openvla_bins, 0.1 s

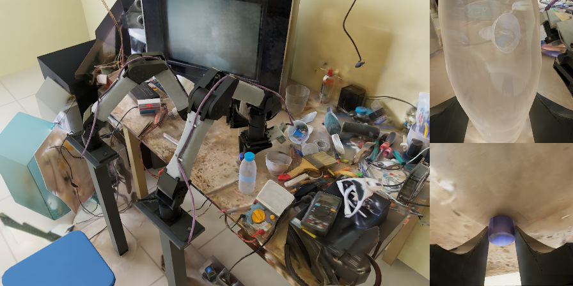R 109 47 1308, -1 77 63, 26 61 -75, 31. L 136 -97 1372, 100 7 -7, -10 65 -76, 64. Camera 894, 0 -77 -64

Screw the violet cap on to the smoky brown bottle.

128 126 126 129 129 127 0 127 125 126 128 129 127 67
